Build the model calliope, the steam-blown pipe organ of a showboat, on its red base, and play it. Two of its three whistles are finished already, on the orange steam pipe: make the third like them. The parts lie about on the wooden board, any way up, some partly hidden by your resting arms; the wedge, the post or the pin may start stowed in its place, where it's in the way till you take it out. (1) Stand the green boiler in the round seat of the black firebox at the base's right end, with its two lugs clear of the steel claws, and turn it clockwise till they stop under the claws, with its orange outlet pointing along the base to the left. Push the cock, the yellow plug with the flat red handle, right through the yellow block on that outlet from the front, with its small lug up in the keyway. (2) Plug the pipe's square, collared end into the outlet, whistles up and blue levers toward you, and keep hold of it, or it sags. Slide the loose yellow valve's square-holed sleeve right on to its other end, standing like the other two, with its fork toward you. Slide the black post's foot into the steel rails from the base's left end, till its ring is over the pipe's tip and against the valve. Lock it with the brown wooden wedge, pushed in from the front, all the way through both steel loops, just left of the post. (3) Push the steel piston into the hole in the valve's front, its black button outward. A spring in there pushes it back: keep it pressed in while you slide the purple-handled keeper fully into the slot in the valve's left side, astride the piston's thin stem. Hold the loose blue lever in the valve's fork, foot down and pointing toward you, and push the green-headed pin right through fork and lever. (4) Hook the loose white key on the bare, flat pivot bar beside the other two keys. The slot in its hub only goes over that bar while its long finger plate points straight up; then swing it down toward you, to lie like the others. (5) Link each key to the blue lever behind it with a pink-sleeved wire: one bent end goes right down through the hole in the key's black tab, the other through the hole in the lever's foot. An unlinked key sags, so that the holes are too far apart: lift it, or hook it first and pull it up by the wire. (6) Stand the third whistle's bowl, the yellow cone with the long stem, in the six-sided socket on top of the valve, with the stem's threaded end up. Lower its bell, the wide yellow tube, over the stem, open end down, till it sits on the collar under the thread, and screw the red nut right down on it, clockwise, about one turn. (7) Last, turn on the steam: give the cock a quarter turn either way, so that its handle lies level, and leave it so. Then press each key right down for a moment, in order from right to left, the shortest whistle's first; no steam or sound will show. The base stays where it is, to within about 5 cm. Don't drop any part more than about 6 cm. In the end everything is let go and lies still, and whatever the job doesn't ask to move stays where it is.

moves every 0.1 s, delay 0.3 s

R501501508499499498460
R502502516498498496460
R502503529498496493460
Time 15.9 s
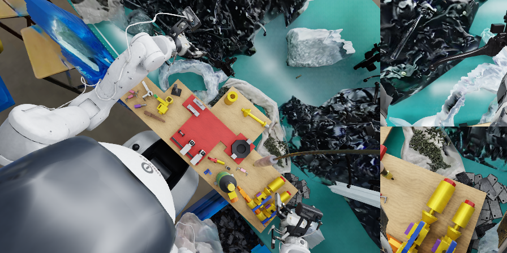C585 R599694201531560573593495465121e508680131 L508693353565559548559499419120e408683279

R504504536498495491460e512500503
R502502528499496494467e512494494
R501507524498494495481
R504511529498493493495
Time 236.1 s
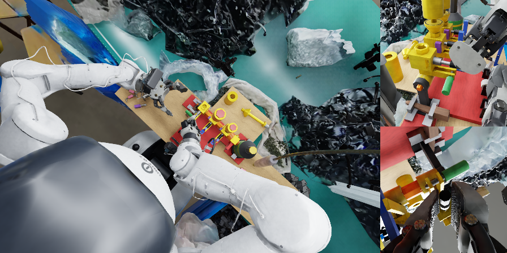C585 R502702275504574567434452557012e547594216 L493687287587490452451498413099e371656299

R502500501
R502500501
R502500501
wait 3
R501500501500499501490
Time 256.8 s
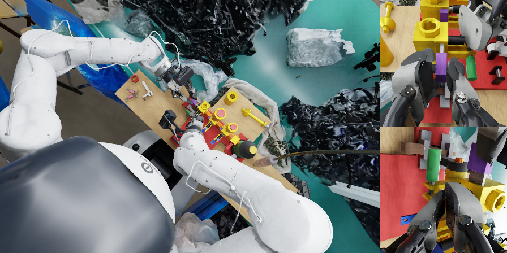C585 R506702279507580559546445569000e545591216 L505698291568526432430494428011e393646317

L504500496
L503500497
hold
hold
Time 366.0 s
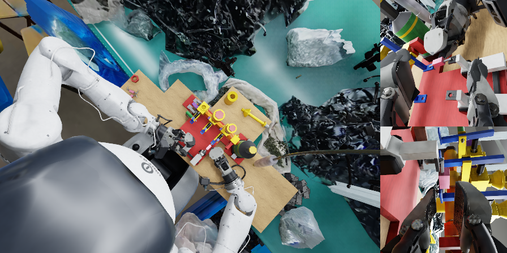C585 R524715245449501586502400502019e519677132 L502703244585511449453560435049e395650315

R504493492 L496495506512508510500
R506486490 L494495508513508511500
R509481487 L493495510513508511500
R507484489 L491495512512508510500
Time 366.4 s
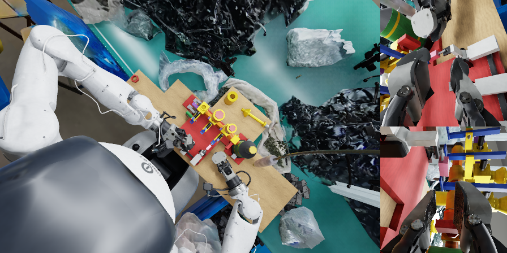C585 R527713241449511585496401511019e522672126 L501704246575532443437560451020e396643319

R504490492 L491496515513508510500
R501495496 L489499519513508510500
R501498499 L487500521513508509500e498486503
L484505525513507510500e497489502
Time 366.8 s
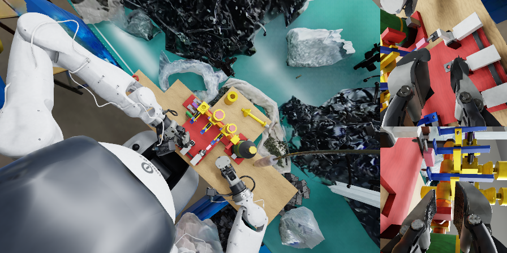C585 R530708236449511585496401511019e523668123 L496704249561555442422555470020e396634322

L484507526512507510500
L483510529512507509500
L482512531511507508500
L485511523508505506500
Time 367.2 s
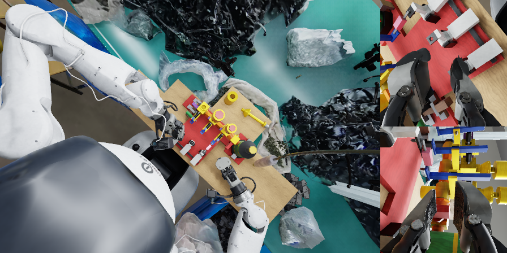C585 R530707236449512585496401511019e523667122 L489706258544573447412545489020e396629323

L486512523508504506500
L482515525509506506500
L481515528509506506500
L480515527508504506500
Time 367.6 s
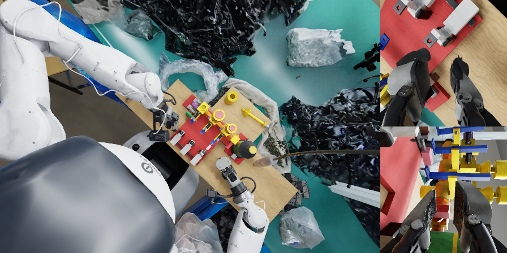C585 R530707236449511585496401511019e523667122 L483710268531584455407536503020e396625324

L479515527508504505500e500487501
L479516526508505505500e501486501
L478515528508505505500
L477514527508504505500
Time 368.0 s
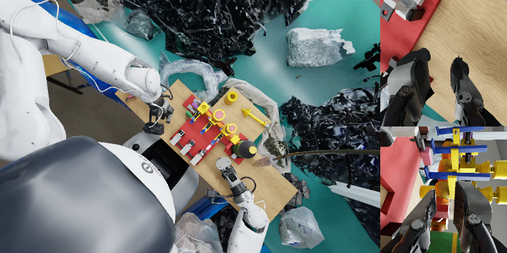C585 R530707236449511585496401511019e523667122 L475716278521591463405528515020e395623324

L477514527508504504500
L476512525508504504500
L474511526508503504500e496487499
L475510525507503504500e497485499
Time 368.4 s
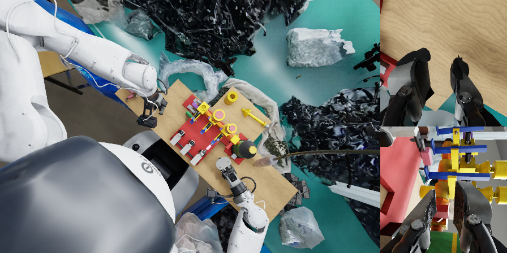C585 R530707236449511585496401511019e523667122 L466722289512596473405519524020e394619324

L474508526508504503500
L473506526508503503500
L473504522507503503500
L484502513504502502500
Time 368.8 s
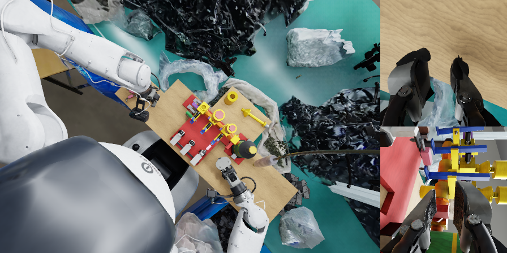C585 R530707236449511585496401511019e523667122 L456726299506598484406511532020e392615323

L487500510503501502500e498490499
L486499511504501501500e498488499
L486499512504501501500
L488499509503501501500
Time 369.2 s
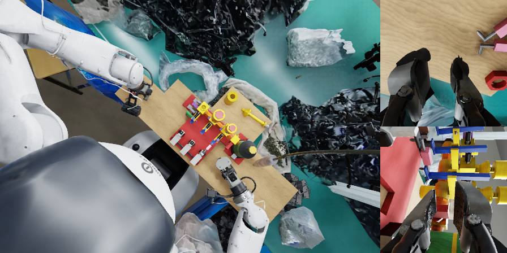C585 R530707236449511585496401511019e523667122 L448728307503600492407505536020e387613322

L491499507502501501500
L492499505502501501500
L494499504
L495499503e503491500
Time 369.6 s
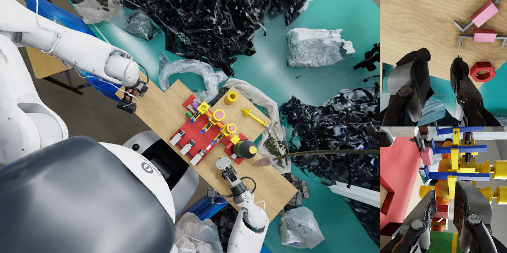C585 R530707236449511585496401511019e523667122 L443728311501600497407502537020e386610321

L495498503501500500500e505489501
L494498505503501501500
L495499503
L497499502
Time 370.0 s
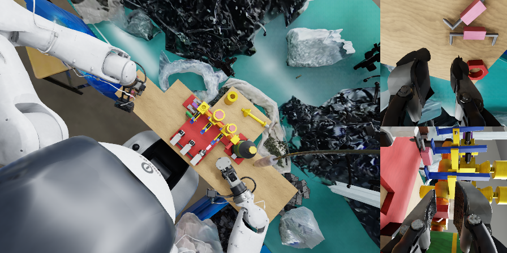C585 R530707236449511585496401511019e523667122 L441727313501600498407501538020e385608321

hold
hold
hold
hold
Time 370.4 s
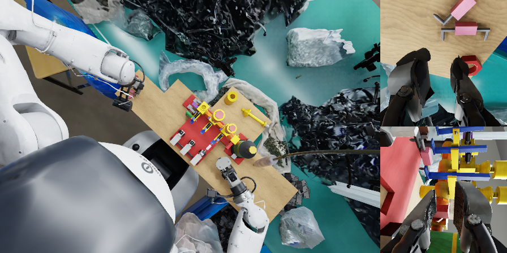C585 R530707236449511585496401511019e523667122 L439727314500600500408500539020e385606321

L498507496
L497513494
L497513493
L499511497
L500509499e513499504
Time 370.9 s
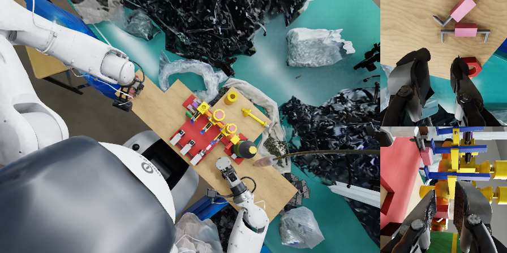C585 R530707236449511585496401511019e523667122 L439728314500600501408500539020e386607321

L500509500e514498504
L499505502501501501500
L499505501
L499507500
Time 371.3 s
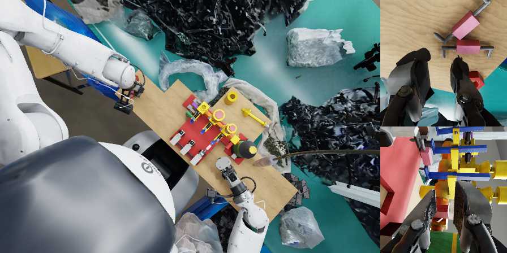C585 R530707236449511585496401511019e523667122 L439732312500600500408500538020e389608322

L500508500
L500507501
L500504500
Le505497501
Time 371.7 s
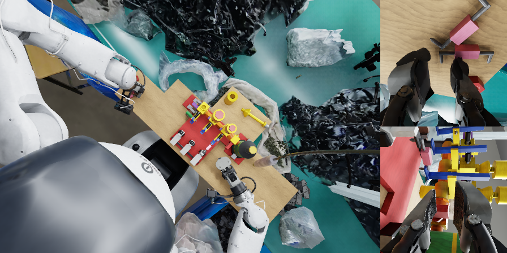C585 R530707236449511585496401511019e523667122 L438735312499600501408499539020e392609323

Le504497501
hold
L500500501500500500480
L500500501500500500480
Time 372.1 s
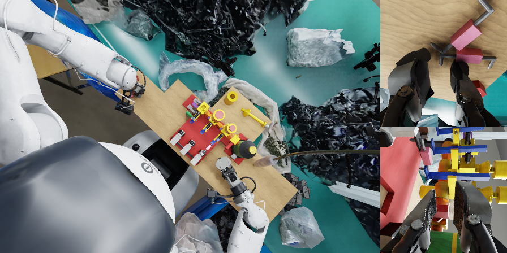C585 R530707236449511585496401511019e523667122 L438736312500600500408499539020e393609323

L500500501500500500490
hold
hold
hold
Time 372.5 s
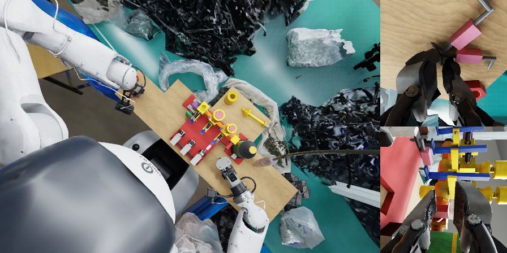C585 R530707236449511585496401511019e523666122 L439736312500600500408499539003e393609323

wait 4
R499492499499501501509 L500493501
R498485498497502501509 L500486501
R496474497495504502506 L501482500
R495467497494505503500 L501483499
R495477497496502502500 L501489499
R496478499495502503500 L503492499499499499497e503491499
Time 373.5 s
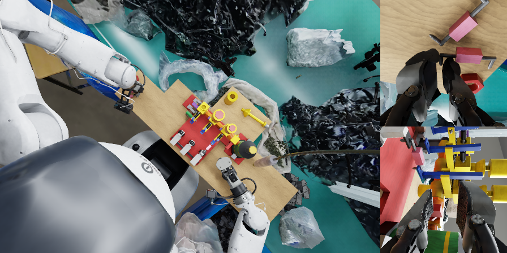C585 R530702236451513586498401514026e523664119 L438733313499600500408499539003e392607323

R497471501493504504500 L506493499497498499497e505490500
R495463502493503504500 L508492501497499499497
R495465505493502506500 L512489501496497498497
R497465508493502506500 L516485500494496497497
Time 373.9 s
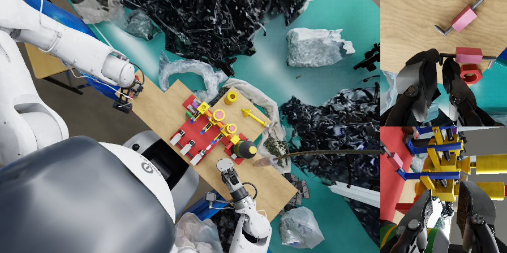C585 R529692236455518588504402522026e523657114 L439728312500600499408501538003e390604322

R498465510492502506500e511491500 L519484501494496497497
R498460518490502509500e525492508 L526477502491493496497
R498456526488501511500 L533470501488491495497
R498457535489500508500 L538466503487491494497
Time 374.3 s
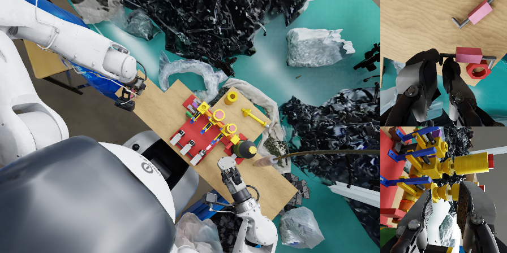C585 R528677238457523587514406532026e525652112 L444724311503600491406505534003e390601321

R497462541489500506500 L537466503487491494497
R495473539491500502500 L532470503489492495497
R497482536491501498500e536503543 L528475503491493495497
R496483537492502497500e527524552 L525477502491493496497
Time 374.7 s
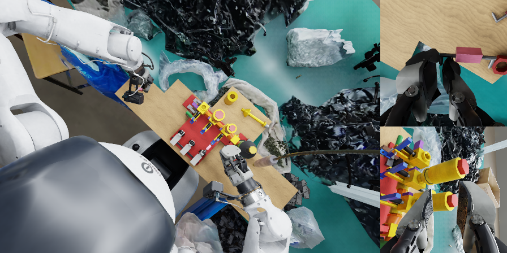C585 R527661250455530584530417547026e539649119 L456712310511596473403516520003e391598321

R491482540494502492500e524529560 L525477501491493496497e509495501
R486484541496502489500 L525477500491494497497
R485487535497502489500 L523478501492495497497
R484493530498501488500e516498549 L525477501491494496497
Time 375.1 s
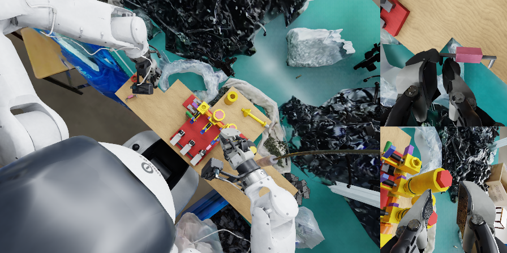C585 R525656263458542580531424556026e553649135 L467702311520590461403524506003e392597321

R483498529498501486500e515490547 L526476500489492496497
R485501523498501488500 L522480501491494497497
R483502520499500488500 L522480501492494497497
R482505521499501487500e507488540 L526476499490493497497
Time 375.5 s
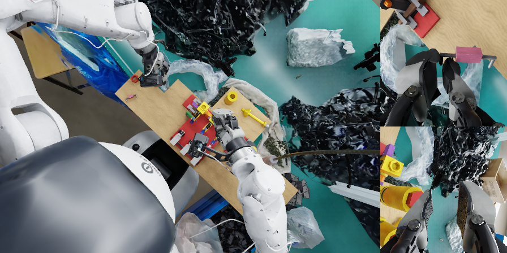C585 R520653277468552579521422559026e560654158 L476692310528582451405529494003e396596321

R483505518499500488500e507482534 L523479499491494497497
R481508518498499485500 L521481500492495497497
R478511521498499482500 L522479499491494497497
R481508513499498489500 L515486500494496498497
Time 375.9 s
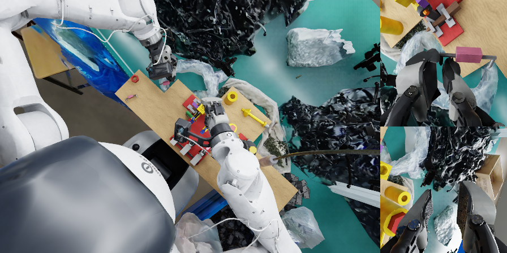C585 R513654285479558579508421561026e562651174 L486683310537574443407532481003e399596322

R481509511499497489500e500480527 L510491500496498498497
R479513515499497484500e497474536 L510491499496497498497e508495499
R483510511499497488500 L508493499497498499497e507493499
R484510509499497490500 L501499500
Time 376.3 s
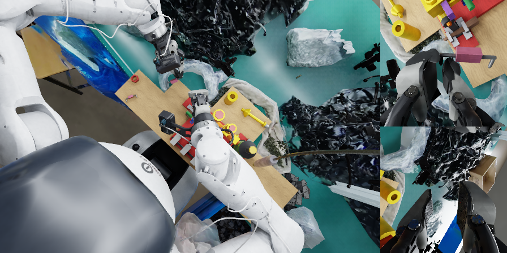C585 R505657291489563577492422562026e562647189 L493677310543566439410533471003e401596322

R484511509499497488500e493479527 L500500500
R480513508498496489500e493474528
R487509507499497490500
R490508506499497492500
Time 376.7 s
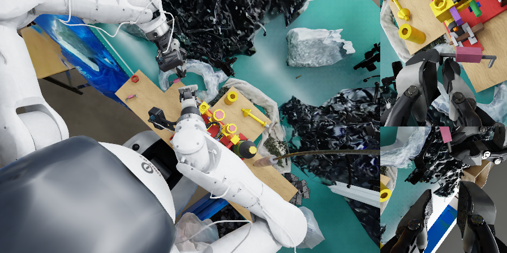C585 R498662295497565576476425562026e560641200 L495675310546564438411533468003e403595322

R491507504499497494500e495478515 Le505494498
R493506504499499495500e497473513 Le505493498
R497503503500499495500
R497503502500499496500
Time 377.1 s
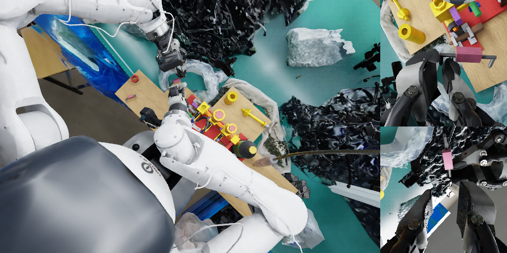C585 R491665298501566575464430562026e557634208 L495675310546564438411533468003e403595322

R497504502499499497500e496484507
R496504502499499497500e496480508
R498503503500499496500
R498503502500499497500
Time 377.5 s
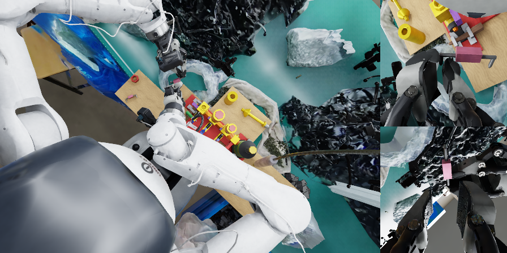C585 R488667298502566575460432562026e556627212 L495675310545564438411533468003e404593322

R500502502
R502500501e499493501 Le503496499
R502500501e499493501 Le503496499
hold
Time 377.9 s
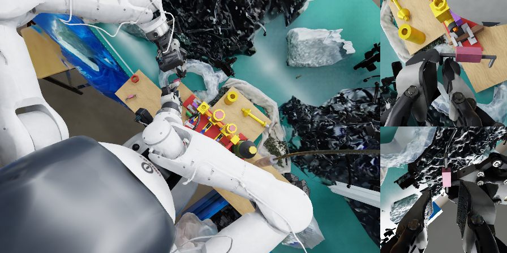C585 R487668299503567574456434561026e554623215 L495675310545564438411533468003e404593322

hold
hold
hold
hold
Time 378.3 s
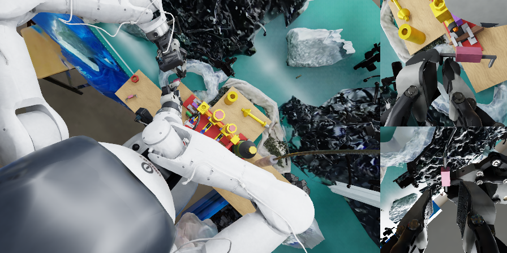C585 R487668299504567575456434561027e554621215 L495675310545564438411533468003e405592321

R501505506501499499500
R500508510
R501508508501499498500
R500507507
R500507507
R500506506e497496503
R501503503e499494502
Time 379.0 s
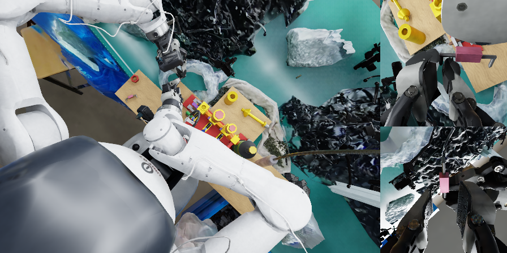C585 R487670302504565576454434559027e553622216 L495675310545564438411533468003e405592321

R501502503
R501503504
R501504505
R501505505
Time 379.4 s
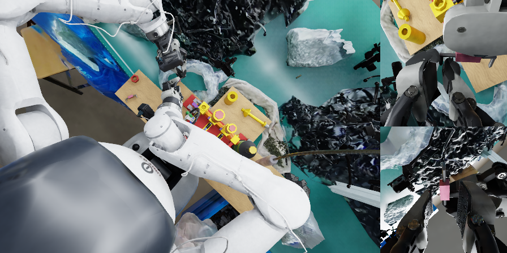C585 R487672304504565576453434559027e552621217 L495675310545564438411533468003e405592321

R500504503
R500502501
hold
hold
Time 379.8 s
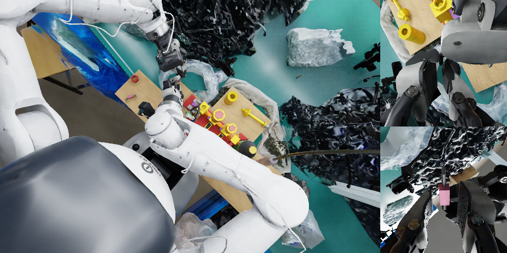C585 R487673306504565576453434559027e552622217 L495675310545564438411533468003e405592321

hold
R500500500500500500473
R500500500500500500473
R500500500500500500485
R500500500500500500491
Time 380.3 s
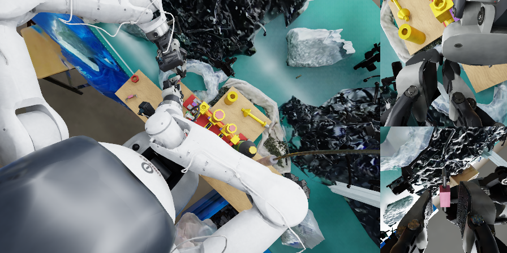C585 R487673306504565576453434559021e552622218 L495675310545564438411533468003e405592321

R500500500500500500491
R500500500500500500491
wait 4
L500500500500500500514
L500500500500500500512
L500500500500500500509
hold
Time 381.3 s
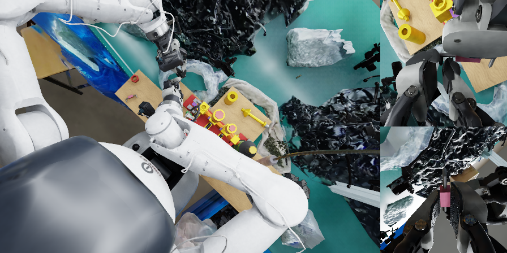C585 R487674306504565576453434559010e552622218 L495675310545564438411533468004e405592321

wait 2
L496495504
L493490509
L491488513
L491488514
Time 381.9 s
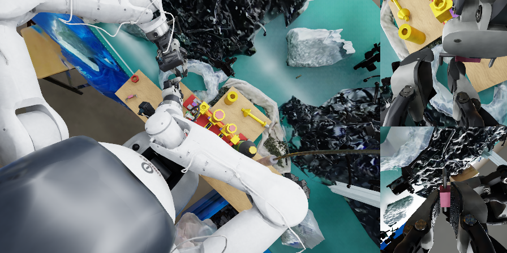C585 R487674306504565576453434559010e552622218 L495674310545564438411533469013e405592321

L495493509
L499498504
hold
hold
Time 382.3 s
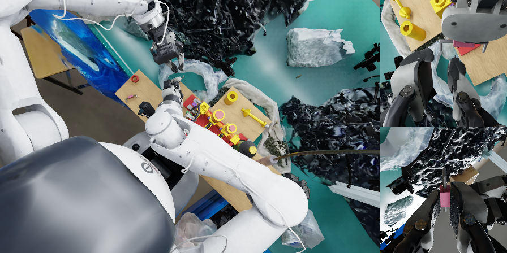C585 R487674306504565576453434559010e552622218 L492670314545564438411533469013e402591321

R505497495499499502491 L495503501498498501540
R510493490499497504491 L490504502495497501540
R513491482500493504491 L483508503491495502540
R513492475500489502491 L479511504489493503540
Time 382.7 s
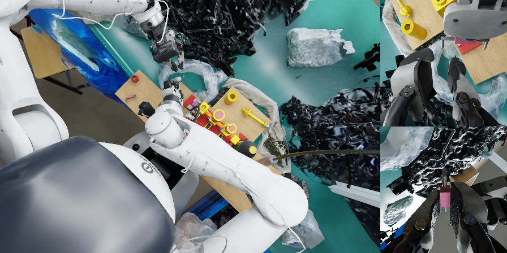C585 R487674306503566575454434559010e553622216 L491670315546564438411533468019e402591321

R510499469497485499491 L477515504486491504540
R507504467495483497491 L476516502484490504528e492510502
R503509467493484495491 L477519501484489505513e494510502
R500512468491485493491e504471484 L479520500484489505500
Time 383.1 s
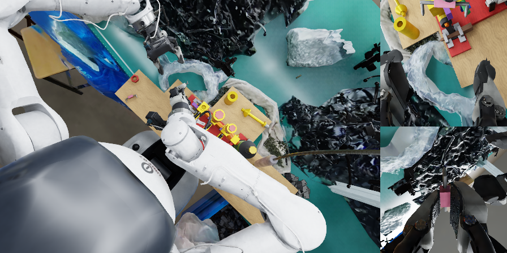C585 R491671298491567574449433554010e560619206 L485673315549556433413525458079e398594321

R496515467489486492491e498467495 L482519497484490505500
R497516468489488491491 L485519496484490505500
R497510480493493495491 L491512497490493503500
R498511480492495495491e492476506 L493512496490494503500
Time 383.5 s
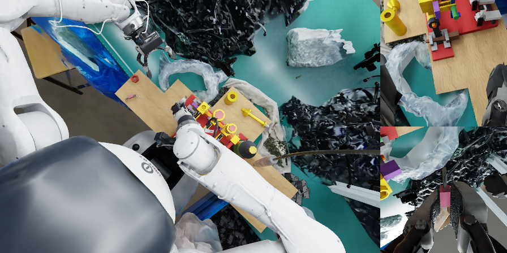C585 R491676284480576562433443548010e564612196 L477679315556544430420509441099e396599322

R498517473488495493491e488470510 L495513494488493503500e508508503
R499515476490496493491 L495514494490494503500e509506503
R504517479491499494491 L496513493491494504500
R508521475490501493491e488483511 L498512492489493503500
